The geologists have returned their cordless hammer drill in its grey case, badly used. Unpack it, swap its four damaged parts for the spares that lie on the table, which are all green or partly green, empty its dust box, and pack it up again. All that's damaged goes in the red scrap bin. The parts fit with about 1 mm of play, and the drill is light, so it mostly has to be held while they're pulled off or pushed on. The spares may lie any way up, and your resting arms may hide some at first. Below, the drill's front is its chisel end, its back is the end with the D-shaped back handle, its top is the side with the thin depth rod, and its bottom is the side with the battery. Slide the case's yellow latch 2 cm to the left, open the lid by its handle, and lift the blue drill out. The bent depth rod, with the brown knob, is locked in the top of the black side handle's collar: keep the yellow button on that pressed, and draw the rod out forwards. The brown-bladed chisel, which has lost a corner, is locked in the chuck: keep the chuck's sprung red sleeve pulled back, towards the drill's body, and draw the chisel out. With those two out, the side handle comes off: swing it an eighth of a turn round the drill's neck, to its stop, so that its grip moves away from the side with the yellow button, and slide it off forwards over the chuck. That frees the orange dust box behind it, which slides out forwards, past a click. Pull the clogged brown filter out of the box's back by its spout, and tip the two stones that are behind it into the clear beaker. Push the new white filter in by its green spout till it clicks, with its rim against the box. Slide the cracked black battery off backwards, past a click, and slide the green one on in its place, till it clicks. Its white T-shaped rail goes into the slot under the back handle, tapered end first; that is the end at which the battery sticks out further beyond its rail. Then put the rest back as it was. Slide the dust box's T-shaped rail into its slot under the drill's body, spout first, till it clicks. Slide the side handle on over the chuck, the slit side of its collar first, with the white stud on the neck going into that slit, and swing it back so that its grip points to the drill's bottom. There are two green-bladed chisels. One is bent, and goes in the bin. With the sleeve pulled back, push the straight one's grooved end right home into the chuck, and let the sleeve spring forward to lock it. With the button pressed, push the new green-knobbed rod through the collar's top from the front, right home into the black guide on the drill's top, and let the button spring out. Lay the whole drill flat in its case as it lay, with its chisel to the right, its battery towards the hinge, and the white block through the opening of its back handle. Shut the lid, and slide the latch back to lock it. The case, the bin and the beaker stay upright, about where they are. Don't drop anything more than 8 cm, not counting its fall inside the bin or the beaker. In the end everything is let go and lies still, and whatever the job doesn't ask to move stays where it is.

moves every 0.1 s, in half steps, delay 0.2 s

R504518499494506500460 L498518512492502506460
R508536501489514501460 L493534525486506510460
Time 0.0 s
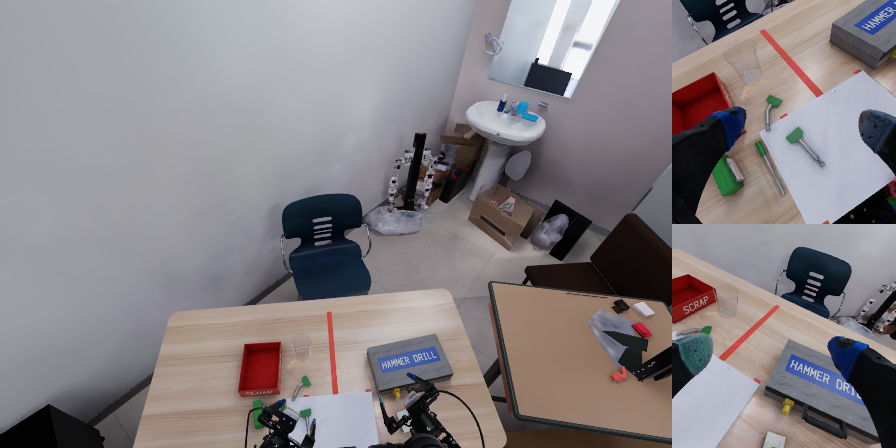C545 R539745337452520585583480551094e572720241 L472765326539544581587512451094e439725237

R515566499480524502460 L491558545475510517460
R519584500475530504475 L489580557467514523470
R523604500469536504487 L487588569463516528482
R527616501465540503500 L483592575458518530493
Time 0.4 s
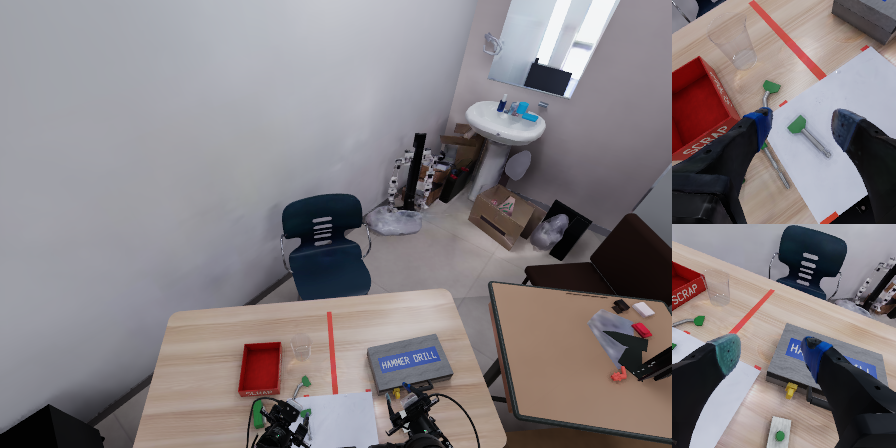C545 R542756337464531588590487542040e569723241 L471777332538562568582512444038e437733248

R528620499465542505500 L483574581454518531500
R526620498465542505500 L484554585454518531500
R523614500467540504500 L485532588456518529500
R521604501469536504500 L485524581456516529500
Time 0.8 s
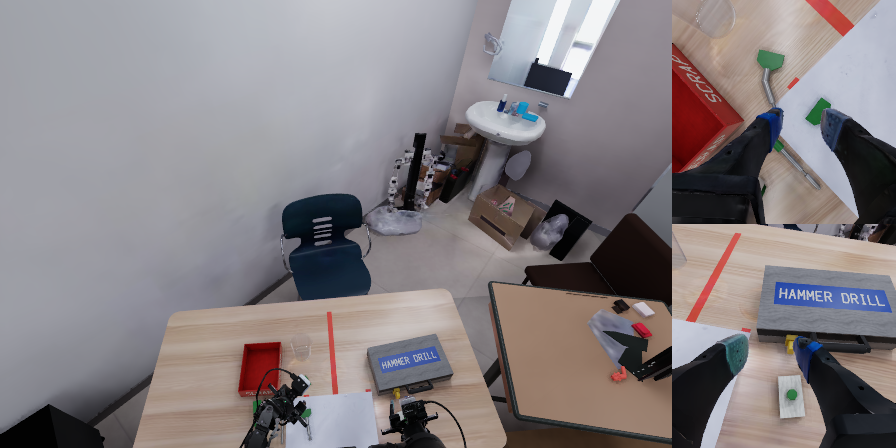C545 R549780336489552584599496516037e560731243 L468793346529588538571507429032e439742274

R513582517480524504500 L490526566465512522500e529470632
R506564532489514502500 L494534549473508516500e526462604
R500542536497506501500 L489540526485504512500
R498530531e509520537 L497540509494500504500
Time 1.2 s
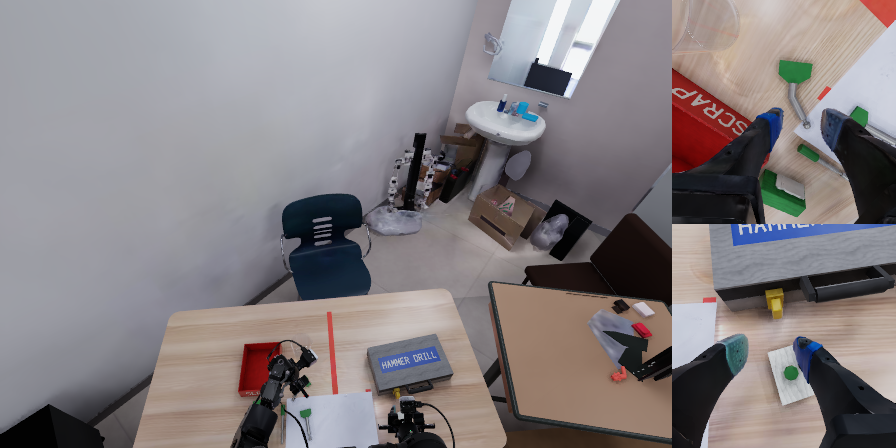C545 R552797338502565576600498499037e554739250 L467799359517598512563499422032e445741298

R496514518e512508521 L501524503
R499502508 L502508501
R499498504 L503498503
R497498503 L502496505
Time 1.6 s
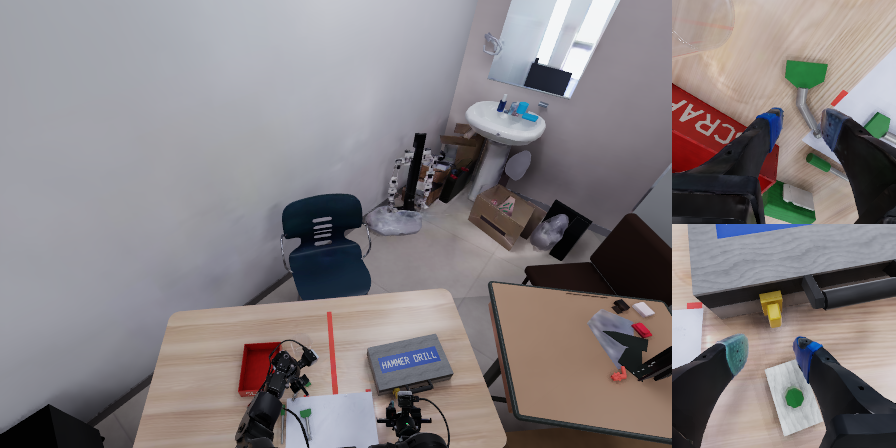C545 R552801342503565576600498498037e554742255 L466805359514599509563498422032e448739303

R497498503 L502496505
R499498504 L502496505
R499498504 L503496503
L503498503
hold
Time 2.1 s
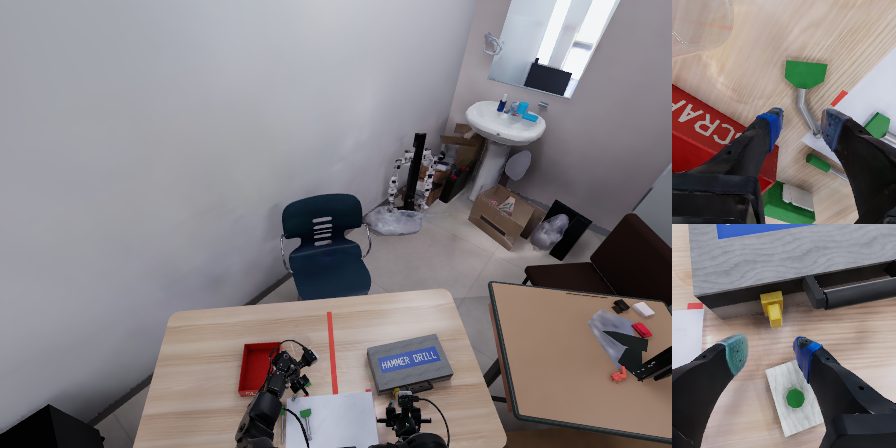C545 R552801342503565576600498498037e555742255 L466805359514599509563498422032e448739303

hold
hold
hold
L500506500500504500500
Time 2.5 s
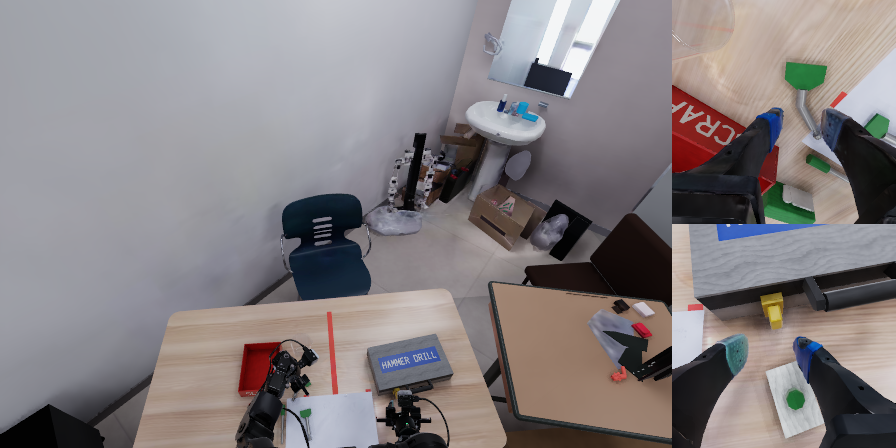C545 R552801342503565576600498498037e555742255 L466805359515598509563498422032e448739303

L500512500501508498500
L499516496500510500500
L498512495499506502500
L501510496499504502500e490488509
L501514498500506500500e490486511
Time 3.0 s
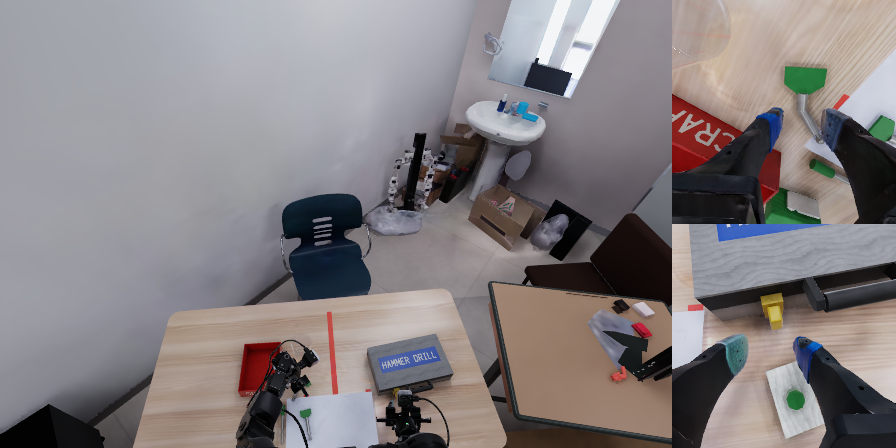C545 R552801342503565576600498498037e555742255 L467807359516598509559498419032e448738304

L492516499499506504500
L484514497
L492512497
L501514498
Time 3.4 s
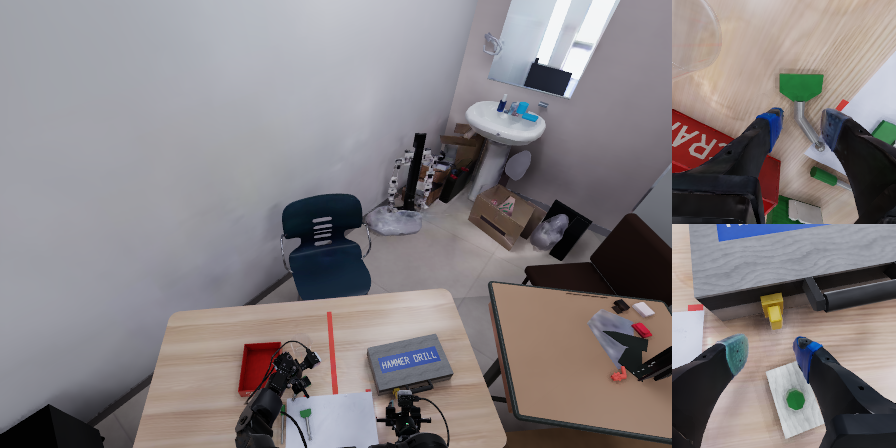C545 R552801342503565576600498498037e555742255 L467809359516598509557498418032e448737306

L499516497
L497512497e495490509
L499512497e495490509
L492514499
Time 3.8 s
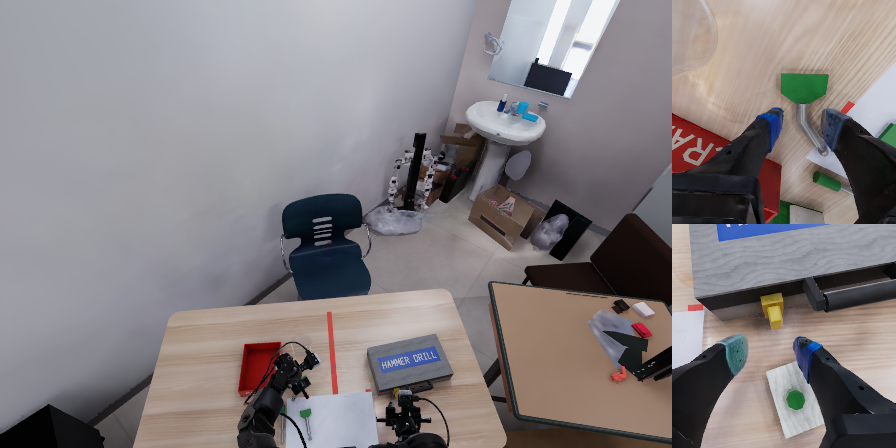C545 R552801342503565576600498498037e555742255 L468811359517598508556497417032e449737307

L486518497
L495514496
L498512499
L497516497
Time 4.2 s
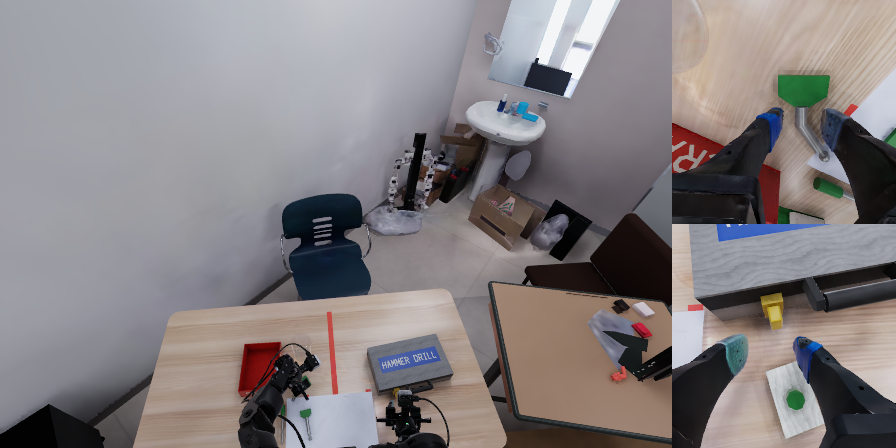C545 R552801342503565576600498498037e555742255 L467813359517598508556498417032e449736309

L500500500500500500500
L500500500
hold
L494502498
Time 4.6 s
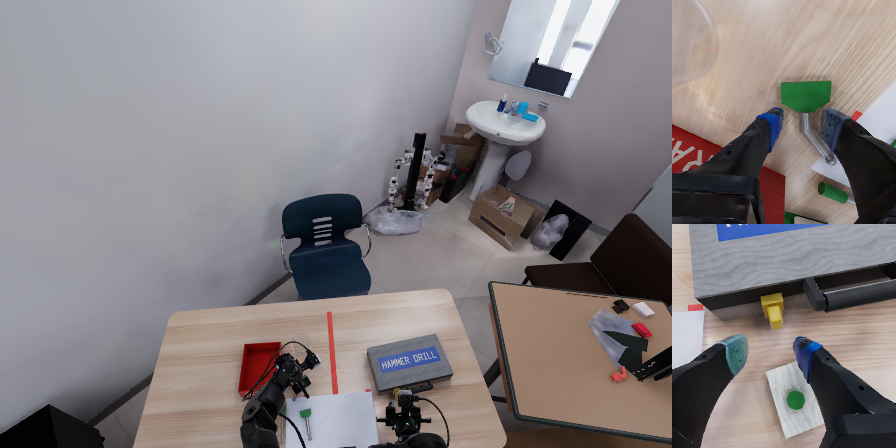C545 R552801342503565576600498498037e555742255 L468813361517598509555498417032e450735310

L497504497
L497504497
R498510512 L497502497
R496520524503500497500 L497500497
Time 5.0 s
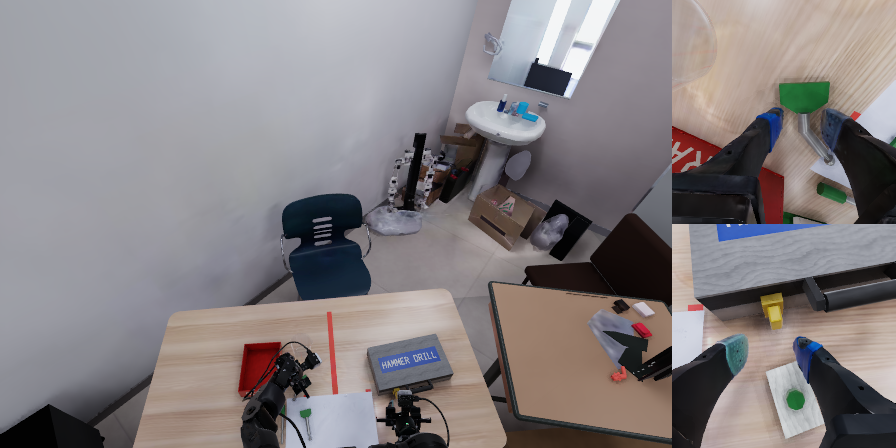C545 R552801342503565576600498498037e554742255 L468813361517598509555498417032e450735310

R496524530 L496498499500500500468
R497528528 L498500499500500500468
R488518517 L496500499500500500481
R476508502 L497502497499500502490
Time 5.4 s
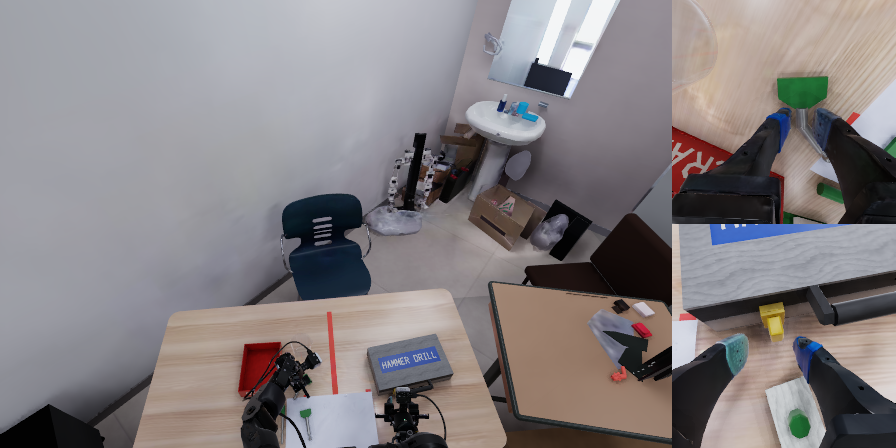C545 R552805347504564577600498497037e553745260 L468813361518598509555498417010e450735310

R468504493 L495502496499500502490
R470502494e502500501 L497502497500500500490e492492506
R470502494e506500502 Le492490506
R470502494 L494500500
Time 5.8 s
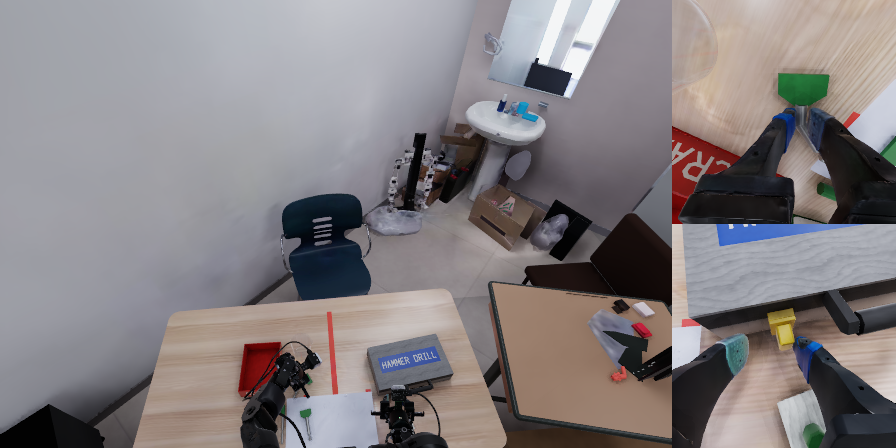C545 R548806348505563577600497496037e552746262 L468813361518598509556498417010e450735310

R484500497 L498478499
R491500497 L499456497
R505494491 L492420510506498500490
R518486485 L485398518509500503490
